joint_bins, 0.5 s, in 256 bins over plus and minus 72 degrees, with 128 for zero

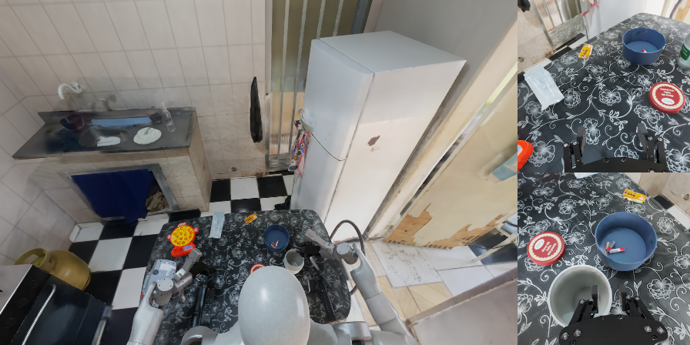R joints 4 50 -8 -108 19 35 52, 434 -180 164, 41 65 -63, 87 -50 5, 27. L joints 40 58 -24 -119 -44 23 -31, 380 277 184, 66 -54 -53, -64 -77 0, 71. Camera -72 37 1257, 70 -2 -71, -4 -100 -2

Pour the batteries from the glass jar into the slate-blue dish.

94 141 169 123 139 118 142 101 128 128 128 128 128 128 128 253
